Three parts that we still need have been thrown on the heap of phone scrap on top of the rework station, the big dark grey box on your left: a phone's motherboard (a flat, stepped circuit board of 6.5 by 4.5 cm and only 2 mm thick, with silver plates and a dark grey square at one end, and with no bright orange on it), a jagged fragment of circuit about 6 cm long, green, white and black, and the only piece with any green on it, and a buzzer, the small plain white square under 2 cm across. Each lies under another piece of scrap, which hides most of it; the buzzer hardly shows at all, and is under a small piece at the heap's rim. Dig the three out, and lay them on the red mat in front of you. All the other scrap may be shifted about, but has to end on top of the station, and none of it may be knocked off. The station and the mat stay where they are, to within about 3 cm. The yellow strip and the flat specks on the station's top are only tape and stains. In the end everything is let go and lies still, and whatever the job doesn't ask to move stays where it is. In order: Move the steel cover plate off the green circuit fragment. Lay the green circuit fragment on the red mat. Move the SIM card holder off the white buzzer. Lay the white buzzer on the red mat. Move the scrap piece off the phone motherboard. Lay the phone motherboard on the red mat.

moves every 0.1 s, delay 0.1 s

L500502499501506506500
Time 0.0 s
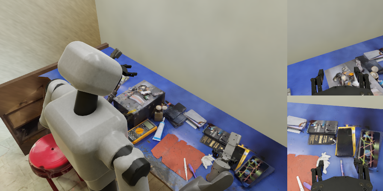C541 R600721398543560568584501446073e506709317 L490688521585529544545502411073e386704441

L500504498501511511500
L499504499502513514500
L499504499502513514500
L499504499502514514500
L499505499502514514500
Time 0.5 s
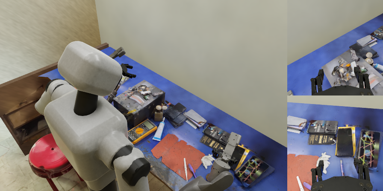C541 R600721398543560568584501446073e506709317 L490690519585545527525511404073e379693454

L499504500503513514500
L500504499502513514500
L500504499502514514500
L499504500502514514500
L498504500502513514500
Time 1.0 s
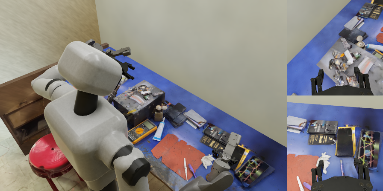C541 R600721398543560568584501446073e506709317 L490692517576565508497516401073e377673471

L498504500503513514500
L499503500503513514500e517474521
L500502500502513513500
L501500500502514512500
L503500498502514512500
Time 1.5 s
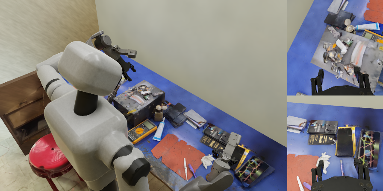C541 R600721398543560568584501446073e506709317 L488696516557582494469515406073e383659482

L503500498502513513500e522468517
L501500500502513513500
L497501502503514515500e521442513
L495502503504515516500e527435510
L494502504504517518500e534429507
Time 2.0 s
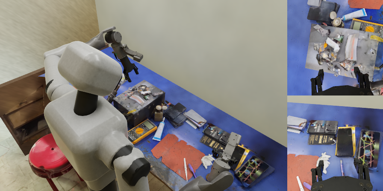C541 R600721398543560568584501446073e506709317 L490698514538591485447508416073e394646488

L492501507505517519500e542425503
L491498511505512515500e532442500
L490495514505505510500e518463497
L494495511504500503500
L498500502
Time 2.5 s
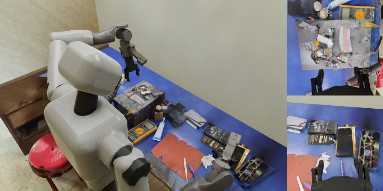C541 R600721398543560568584501446073e506709317 L489698514518597483432500426073e406626490

hold
hold
hold
L509508498502501502500
L517516496504502505500
L522523492505504507500
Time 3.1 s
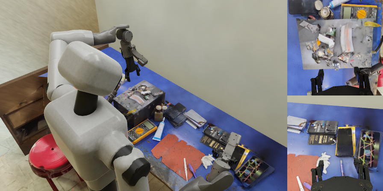C541 R600721398543560568584501446073e506709317 L491700514516598486432501427073e408625490

L523525493506504507500
L514517495504502504500e525489498
L512515495503502504500e523488497
L512514499505502504500
L514515495504503504500
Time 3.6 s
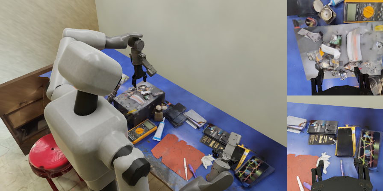C541 R600721398543560568584501446073e506709317 L500709512507599493428501430073e421622490

L508511497502501503500
L507508498502501502500
L507508498502501502500
L507508497e515497497
L506507498501501502500e513497497
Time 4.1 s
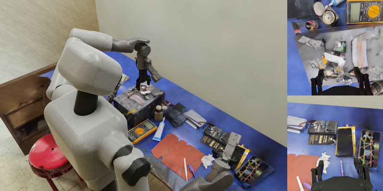C541 R600721398543560568584501446073e506709317 L504714510503600497426500432073e429623490

L504505500
L505505499501501502500
L505506498
L504505498501500502500
L502504499
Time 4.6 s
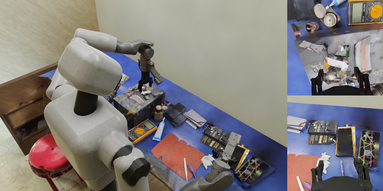C541 R600721398543560568584501446073e506709317 L507716510500600499426500433073e434622489

L501502499
hold
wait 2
L499505500500501500500
L499509500
L499510500
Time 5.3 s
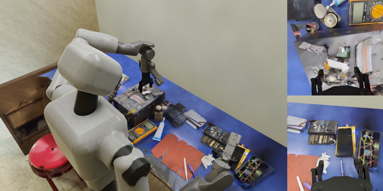C541 R600721398543560568584501446073e506709317 L507717510500600500425500434073e436623489

L499509500500501500500
L500505500
L500505500
L500507500
L499508500
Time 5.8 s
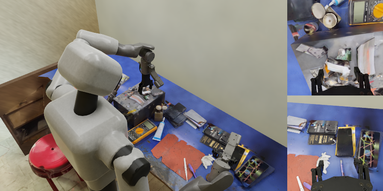C541 R600721398543560568584501446073e506709317 L507721510500600500425500434073e436625489

L499505500
L500503500
hold
hold
hold
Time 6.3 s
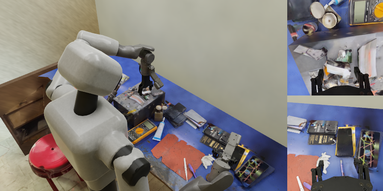C541 R600721398543560568584501446073e506709317 L507723510500600500425500434073e436626489

hold
L500500500500501500494
L500500500500501500494
L500500500500500500488
L500500500500500500488
L500500500500500500488
L500500500500500500488
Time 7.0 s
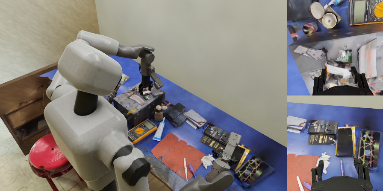C541 R600721398543560568584501446073e506709317 L507723510500600500424500435057e436626489

L500500500500500500488
L500500500500500500488
L500500500500500500494
L500500500500500500494
L500494500500500500494
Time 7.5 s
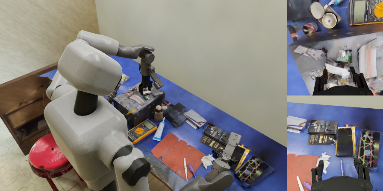C541 R600721398543560568584501446073e506709317 L507723510500600500424500435052e436625489

L500488500500500500504
L500481500
L500477500
L500484500
L500494500
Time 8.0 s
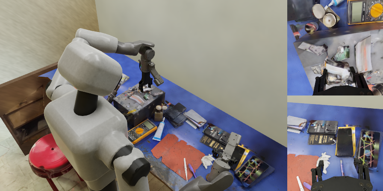C541 R600721398543560568584501446073e506709317 L507716510500600500424500435052e435622489

hold
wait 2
L493499493500508500500
L486499487500516500500
L483499483500519500500
L483499483500519500500
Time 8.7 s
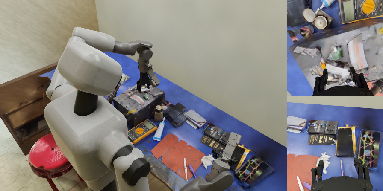C541 R600721398543560568584501446073e506709317 L504715507500600500415500447052e431621489

L483500482500519500500
L482500483500519500500
L483500482499519500500
L483499483499519500500
L483499483500519500500e477503501
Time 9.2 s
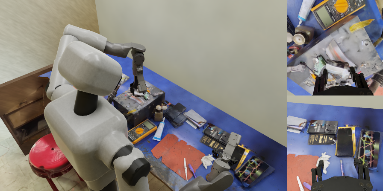C541 R600721398543560568584501446073e506709317 L495715498500600500402500479052e421619489

L482499482500519500500e477505501
L483500480499519499500
L483501482499519499500
L486507485499518500500
L490511488500516500500
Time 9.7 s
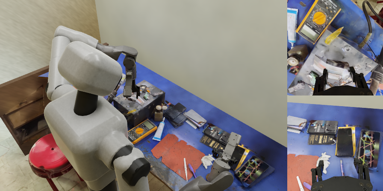C541 R600721398543560568584501446073e506709317 L487716490500600500401500513052e411620489

L492510492500511500500
L495511495499505500500
L498511498e499510503
L498510498e500511503
L499508498500501500500
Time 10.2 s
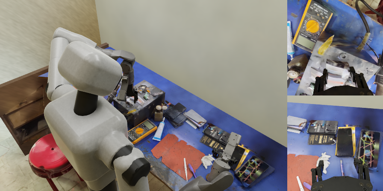C541 R600721398543560568584501446073e506709317 L484721487500600500403500526052e409622490

L500508499
L500508499
L500507499
L500505499500500501514
L500503500500501501513
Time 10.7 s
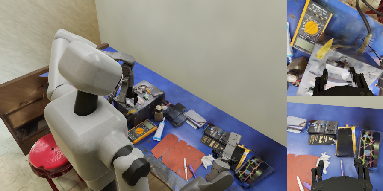C541 R600721398543560568584501446073e506709317 L484724487500600500404500527054e410624490

L499502500499500500510e498505501
Le497505501
hold
hold
hold
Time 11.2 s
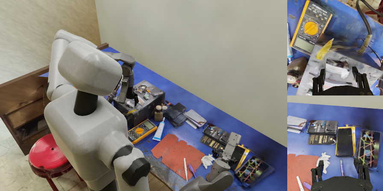C541 R600721398543560568584501446073e506709317 L484725487500600500404500527065e410625490

L500490500
L500481500
L511479507501501499500
L520482512501502499500
L528489518500503500494
L531495520500503500494
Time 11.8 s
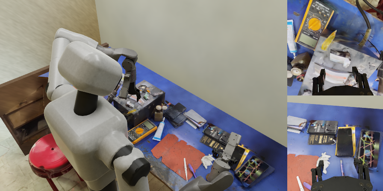C541 R600721398543560568584501446073e506709317 L488717490500600500404500529064e412623490

L522500515501502500488
L521500513500501500491
L522500513500502500494
L523500514
L515501508e516494497
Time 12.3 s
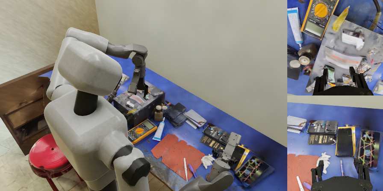C541 R600721398543560568584501446073e506709317 L500717498499600500406499533051e424622490

L512500506499501499500e514494496
L510499508
L510499508
L508501505
L507501504500501500500
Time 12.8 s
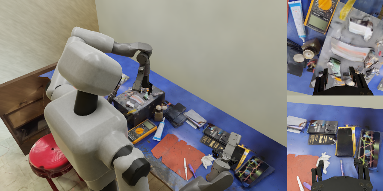C541 R600721398543560568584501446073e506709317 L505716501500600500406500534051e431621489

L507500503
L507500503
L507500503
L505501502
L503500501
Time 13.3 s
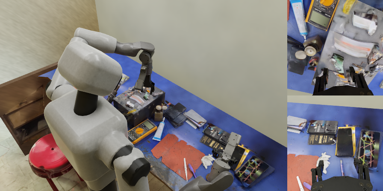C541 R600721398543560568584501446073e506709317 L509717503500600500406500535051e434622489

hold
hold
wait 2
L500508499
L500515499
L500516499
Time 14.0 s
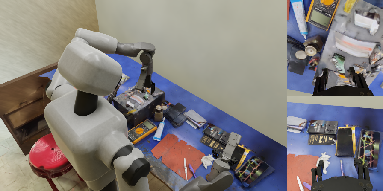C541 R600721398543560568584501446073e506709317 L509718503500600500406500535051e435623489

L499513500
L500508500
L500507501
L500507501
L499508501
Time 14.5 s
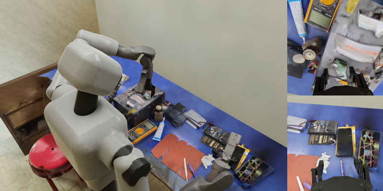C541 R600721398543560568584501446073e506709317 L509723503500600500406500535051e436625489

L500508500
L500508500
L500506500
L499504501
L500502501
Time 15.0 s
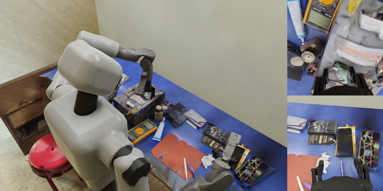C541 R600721398543560568584501446073e506709317 L509726503500600500406500535051e437626489

L499502501
L499502501
L499502501
L499502501
L499502501
L499502501
L499502501500501500494
L499502501500501500494
L499502500500500500488
L499501500500500500488
L499501499500500500488
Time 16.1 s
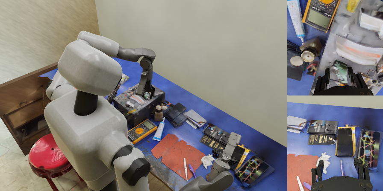C541 R600721398543560568584501446073e506709317 L509726503500600500406500535041e437626489

L499501499500500500488
L499501499500500500488
L499501499500500500494
L500501499500500500494
L500493500500500500494
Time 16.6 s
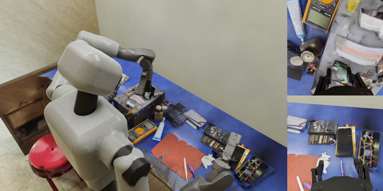C541 R600721398543560568584501446073e506709317 L509726503500600500406500535036e436626489

L499485500500500500504
L500475501
L501470501
L502479501
L502491501
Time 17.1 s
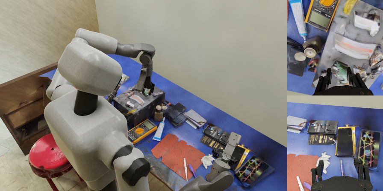C541 R600721398543560568584501446073e506709317 L509718503500600500406500535036e435623489

L501498500
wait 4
L507499487500497500500
L514499473500494500500
L512499476500497500500
L511501477500497500500
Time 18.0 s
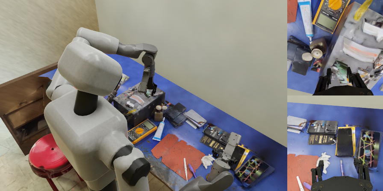C541 R600721398543560568584501446073e506709317 L512716497500600500405500530036e437621488

L513503473500494500500
L512503474500496500500
L512506475500496501500e517495492
L514508471500494500500e521496490
L512507477500496500500
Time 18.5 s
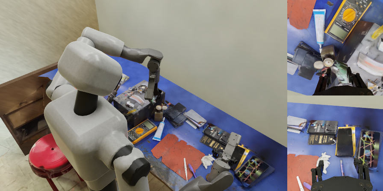C541 R600721398543560568584501446073e506709317 L519718485500600500402500521036e444620485

L510510478500496500500
L513514474500494500500
L511512476500495500500
L511514477500495500500
L513517474500494500500
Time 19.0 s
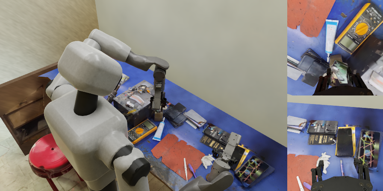C541 R600721398543560568584501446073e506709317 L525723473500600500401500512036e452621482

L511515477499496500500
L511515478499496500500
L513518476500494500500e521509488
L511516477500495500500e519507488
L510516480501495500500
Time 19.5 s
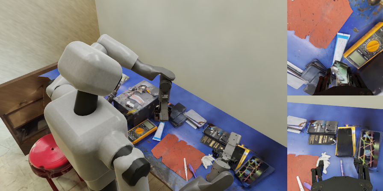C541 R600721398543560568584501446073e506709317 L531730461500600500400500503036e461626477

L512519477500494500500
L510516478499496500500
L511515478500495500500
L514517475500493500500
L511516476500496500500
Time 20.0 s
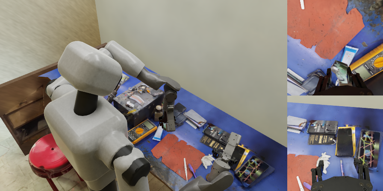C541 R600721398543560568584501446073e506709317 L537737451500600500400500492036e469632472

L510517479500495500500e512524491
L512520477500493500500e512529489
L508518477498495501500
L507519481499496500500
L507521486500495500500
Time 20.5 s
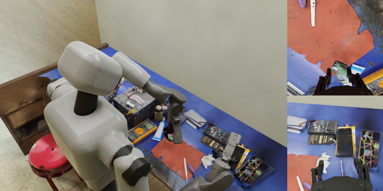C541 R600721398543560568584501446073e506709317 L542746440500600500401500484036e476642466

L506522485500496500500
L505515491500497500500e503522494
L502514496e500520498
L499514496
L499513498
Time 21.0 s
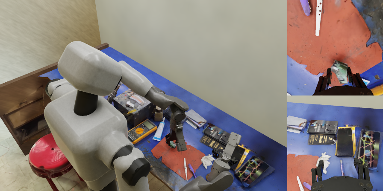C541 R600721398543560568584501446073e506709317 L544754436500600500402500479036e479651462

L500510499
L500509500
L500509500e498513499
L500509500e498514500
L499508498
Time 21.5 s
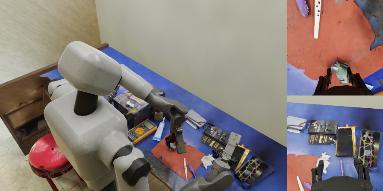C541 R600721398543560568584501446073e506709317 L545758435500600500402500479036e479655461

L499505500500499500518
L499503500500500500518
L500502499500500500514
hold
hold
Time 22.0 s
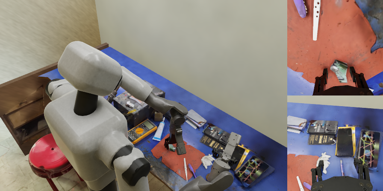C541 R600721398543560568584501446073e506709317 L545760435500600500402500478053e478656461

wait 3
L500490501
L500480501
L498469505500499500500
L496465508500497500500
L487463521500495500494
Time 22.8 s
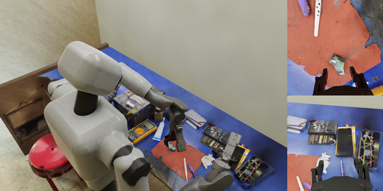C541 R600721398543560568584501446073e506709317 L544752436500600500403500477053e476652464

L479462531500493499494
L474465540500492499488
L474467540500493500488
L472469540500493500489
L473468540500493500494
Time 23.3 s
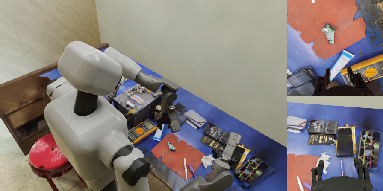C541 R600721398543560568584501446073e506709317 L532735453500600500406500465039e463640478

L474470538500493500500
L476472536500493500500
L477478532500494500500
L479481529500495500500
L485488519500497500500e484482503
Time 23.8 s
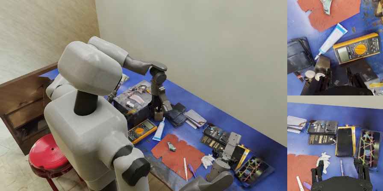C541 R600721398543560568584501446073e506709317 L520722470500600500411500455035e447631487

L486490521500496500500e484482502
L482489528501496500500
L485491523501496500500
L485494521500497500500
L481495525500496500500
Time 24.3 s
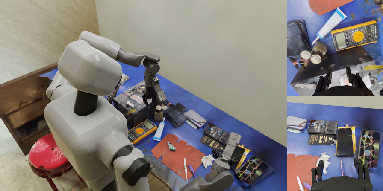C541 R600721398543560568584501446073e506709317 L513718481500600500414500449035e438625489

L484496522500496500500e485489500
L484497521500496500500e487488499
L481498528501496500500
L484499523500496500500
L484499523500496501500
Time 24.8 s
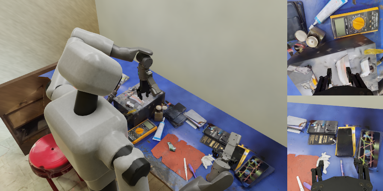C541 R600721398543560568584501446073e506709317 L504717492500600500418500443035e429622490

L481499527500496501500
L484500523500496500500
L484500522500496500500
L482499526500496500500e486498500
L484499522500496500500
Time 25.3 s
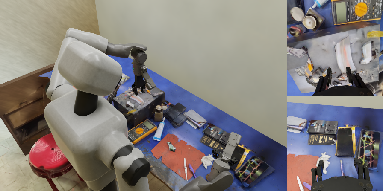C541 R600721398543560568584501446073e506709317 L496717504500600500421500438035e423623490

L485499521500496500500
L485499521500496500500
L485499522500496500500
L490499513
L492500511
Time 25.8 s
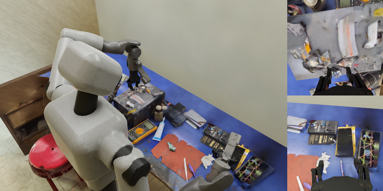C541 R600721398543560568584501446073e506709317 L489716514500600500425500434035e417623491

L492500510500498500500
L492500511
L493499509
L494499507500499501500
L495499506
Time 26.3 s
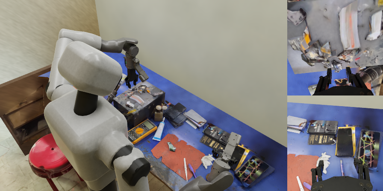C541 R600721398543560568584501446073e506709317 L486717518500600500427500432035e415624491

L495499506500499500500
L495500506
L496500505500499500500
L498500503
hold
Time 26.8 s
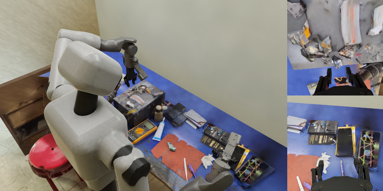C541 R600721398543560568584501446073e506709317 L484716521500600500428500431035e414624491

hold
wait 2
L499506500
L500511500
L500513499
L500511499
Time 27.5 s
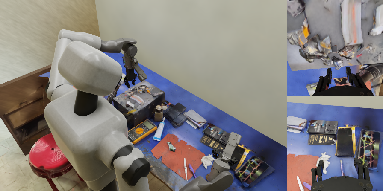C541 R600721398543560568584501446073e506709317 L484719521500600500428500431035e415625491

L500506499
L501505500
L501506500
L501508500
L501508499
